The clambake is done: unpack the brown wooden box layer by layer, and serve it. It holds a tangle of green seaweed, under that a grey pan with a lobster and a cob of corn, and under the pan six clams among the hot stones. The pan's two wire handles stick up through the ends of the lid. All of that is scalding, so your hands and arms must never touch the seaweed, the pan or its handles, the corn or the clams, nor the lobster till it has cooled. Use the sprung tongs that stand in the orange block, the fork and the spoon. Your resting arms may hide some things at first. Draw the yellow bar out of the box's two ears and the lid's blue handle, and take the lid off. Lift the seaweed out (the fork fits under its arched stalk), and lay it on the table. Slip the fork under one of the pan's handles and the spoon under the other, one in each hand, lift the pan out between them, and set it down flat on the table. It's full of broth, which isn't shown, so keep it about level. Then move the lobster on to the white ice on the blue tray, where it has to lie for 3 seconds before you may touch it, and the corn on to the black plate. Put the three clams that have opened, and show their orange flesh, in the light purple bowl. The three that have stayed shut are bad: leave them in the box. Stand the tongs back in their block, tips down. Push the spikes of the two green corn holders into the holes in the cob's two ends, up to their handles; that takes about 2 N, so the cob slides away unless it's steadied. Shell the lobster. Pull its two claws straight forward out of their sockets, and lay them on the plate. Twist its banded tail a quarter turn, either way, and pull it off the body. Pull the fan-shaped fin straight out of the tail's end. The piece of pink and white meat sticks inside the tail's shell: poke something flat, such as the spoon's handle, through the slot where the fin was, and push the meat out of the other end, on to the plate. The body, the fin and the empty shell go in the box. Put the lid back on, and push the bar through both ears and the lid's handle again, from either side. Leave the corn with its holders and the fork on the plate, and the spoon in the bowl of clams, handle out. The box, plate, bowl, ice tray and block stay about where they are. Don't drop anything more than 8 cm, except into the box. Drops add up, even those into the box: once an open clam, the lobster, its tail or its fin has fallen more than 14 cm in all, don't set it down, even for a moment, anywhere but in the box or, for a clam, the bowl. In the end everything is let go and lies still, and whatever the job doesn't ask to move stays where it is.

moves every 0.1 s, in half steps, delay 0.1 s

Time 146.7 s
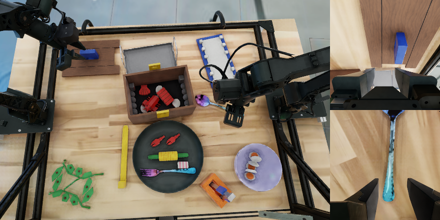C575 R562674299500600500536499593031 L425665350549587502493501600037

L482510531
L493504510
hold
hold
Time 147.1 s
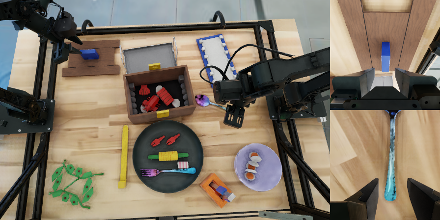C575 R562674299500600500537500593031 L422667356547588502494501600037

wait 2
R500520500 L512524501
R500540500 L522548501
R500552500 L526556501
R498556500 L524552501
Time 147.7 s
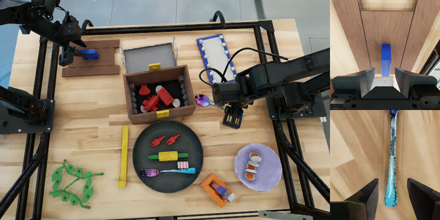C575 R562679299500600500537500593031 L425673356547588502494501600037

R498542502 L514530501500498500462
R500528500 L502512500500498500462
R500512500500502500468 L498500502500500500475
R502504500500500498468 L500500500500500500483
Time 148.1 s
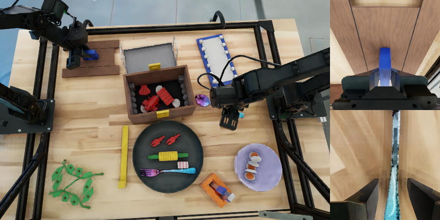C575 R562687299500600500538500593025 L427679356547588502493501600018

R500500500500500500481 L500500500500500500483
R500500500500500500491 L500500500500500500483
R500500500500500500491
R500500500500500500491
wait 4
R500482500500498500491 L500476500
R502464500500496498491 L500450498
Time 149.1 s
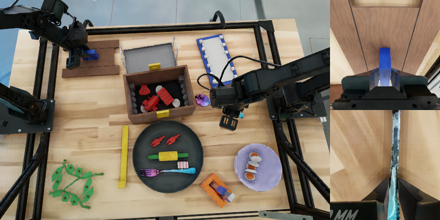C575 R562686299500600500538500592010 L427678356547588502493501600018

R509448490500474494491 L506408496
R515444483502450492491 L511386491500498500490
R521442473505424486491 L525380485500496500490
R526442467505410484491 L533390478500494500490
